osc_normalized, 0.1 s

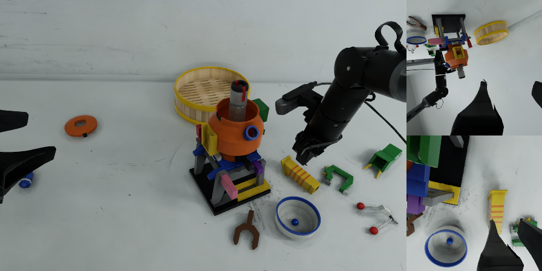R 434 -203 86, 13 9 -99, 62 -79 1, 35. L 283 233 264, 74 -58 -36, 67 70 25, 63. Camera 14 19 515, 74 -1 -67, 0 -100 1

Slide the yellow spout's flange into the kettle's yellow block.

[0.000, 0.000, 0.000, 0.000, 0.000, 0.000, 0.28, 0.000, 0.000, 0.000, 0.000, 0.000, 0.000, -0.26]
